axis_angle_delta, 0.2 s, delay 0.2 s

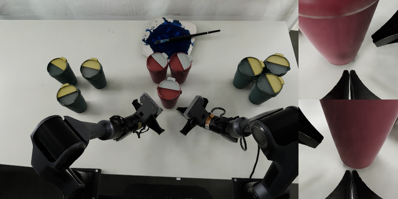R 289 -54 34, 48 72 -50, 84 -55 0, 0. L 280 30 43, 52 -56 -64, -74 -68 0, 0. Camera -2 -13 843, 38 10 -92, 6 -99 -8

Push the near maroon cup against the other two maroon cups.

right position: 2.4 1.1 0.1; rotation: 0.15 0.26 -0.95 0.4
left position: 2.4 -0.8 0.1; rotation: 0.25 -0.94 -0.22 0.1
